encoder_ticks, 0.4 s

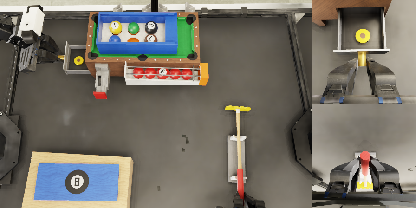R joints 42 17 26 -21 72 -34, -135 -203 40, 49 -4 -87, 8 100 0, 13. L joints 73 -3 48 -55 48 116, 241 264 68, -3 -64 -77, -100 5 0, 12. Camera -144 -2 782, 33 0 -95, -1 -100 -1
2520,2238,2341,1814,2872,1660,13,2873,2017,2594,1427,2600,3363,12

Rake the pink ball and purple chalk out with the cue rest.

2520,2238,2341,1815,2871,1659,0,2878,2013,2599,1422,2593,3359,0
